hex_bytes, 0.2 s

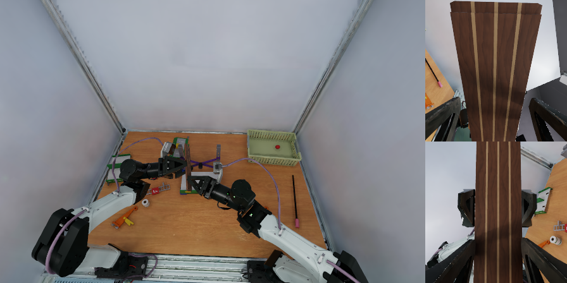R -71 568 290, -90 -2 44, 16 91 37, 49. L -90 553 334, 98 -18 1, -16 -91 -37, 73. Camera 895, 0 77 63, 100 0 0

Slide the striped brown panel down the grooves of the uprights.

800800800800800800EB38077F57FF8008008003F6
